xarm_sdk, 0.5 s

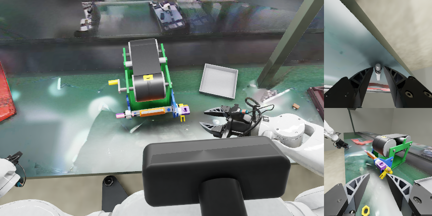R 362 -128 170, 45 80 -40, 87 -49 0, 43. L 286 633 14, 38 47 -79, -78 63 0, 37. Camera 11 48 872, 50 -3 -87, -5 -100 0
right.set_servo_cartesian([361.8, -128.2, 170.5, -179.3, -66.2, 59.8])
right.set_gripper_position(407)
left.set_servo_cartesian([286.0, 633.1, 14.1, -179.8, 37.4, -128.8])
left.set_gripper_position(348)

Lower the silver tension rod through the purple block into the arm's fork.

right.set_servo_cartesian([361.8, -127.9, 170.6, -179.4, -66.2, 59.9])
right.set_gripper_position(418)
left.set_servo_cartesian([286.9, 633.2, 15.6, -179.8, 37.5, -128.8])
left.set_gripper_position(0)
